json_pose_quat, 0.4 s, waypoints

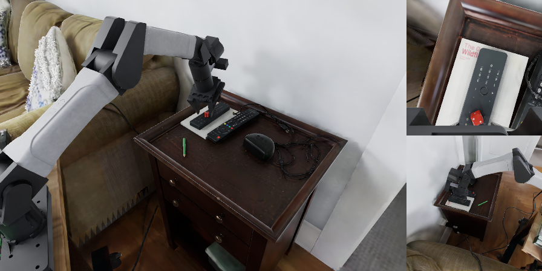R 498 264 47, 30 23 -93, 60 -80 0, 46. Camera 187 -368 526, 33 70 -64, 89 -45 -2
{"arm": {"position": [0.498, 0.264, 0.047], "rotation": [0.062, -0.930, -0.313, -0.181], "gripper": 0.046}}

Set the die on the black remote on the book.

{"arm": {"position": [0.495, 0.258, 0.133], "rotation": [0.073, -0.916, -0.310, -0.245]}}
